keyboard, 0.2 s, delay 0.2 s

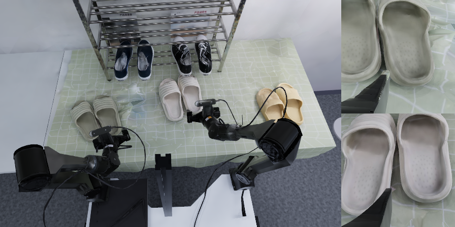R 134 828 462, -19 62 76, 98 5 20, 99. L -262 829 347, -18 59 79, 95 -10 29, 100. Camera 907, 0 88 47, 100 0 0

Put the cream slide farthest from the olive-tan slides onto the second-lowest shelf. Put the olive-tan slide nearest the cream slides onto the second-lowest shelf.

R> a4 f21 w14 k1 e1 l2 L> a7 f15 w11 k2 q2 j1
